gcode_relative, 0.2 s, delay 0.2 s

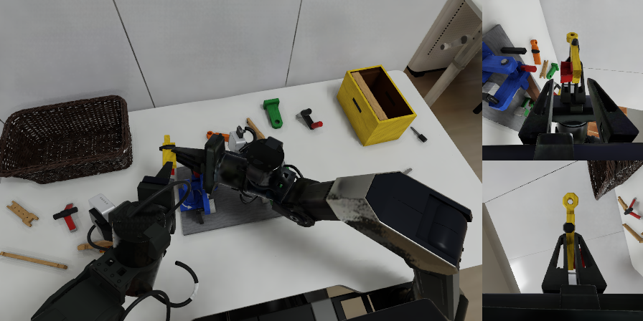R 354 97 199, 53 85 -1, -29 17 -94, 8. L 306 114 209, 91 -27 -33, 29 -18 94, 38. Camera 43 44 671, 49 -11 -86, -22 -98 0

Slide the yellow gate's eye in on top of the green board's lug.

T1 G91 G1 X0.0 Y0.0 Z0.0 A0.0 B0.0 C0.0 S0.0
T2 G91 G1 X5.0 Y-1.5 Z-2.0 A0.0 B0.0 C0.0 S37.3
